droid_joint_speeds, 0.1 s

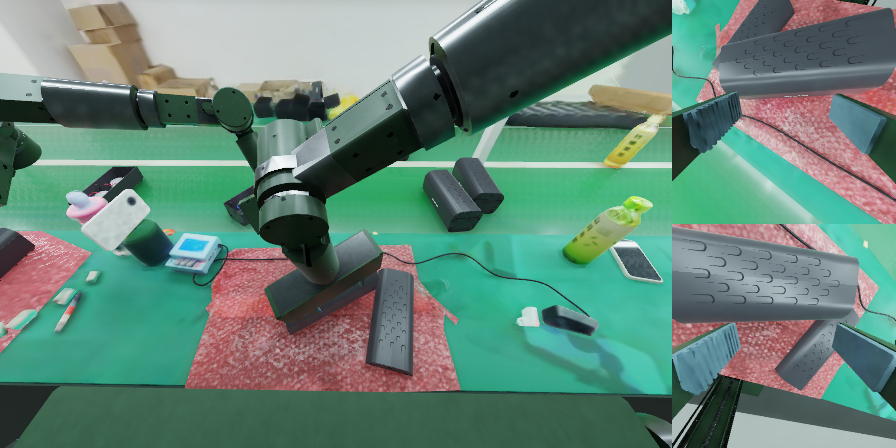R joints 53 113 -21 -95 127 63 69, 346 1 136, 30 -11 -95, 47 -85 25, 86. L joints -25 72 17 -95 -142 64 92, 467 68 129, -32 -41 -85, -47 85 -24, 86. Torso joints 543. Base. Head 0 46. Camera 139 -1 527, 70 1 -71, 2 -100 -1

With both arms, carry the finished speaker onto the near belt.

[-0.02, 0.04, -0.04, -0.11, -0.08, -0.13, 0.18, 0.00, 0.07, 0.02, 0.01, -0.02, 0.05, -0.11, 0.00, 0.00, 0.000, 0.000, 0.000, 0.00, 0.00, 0.00]
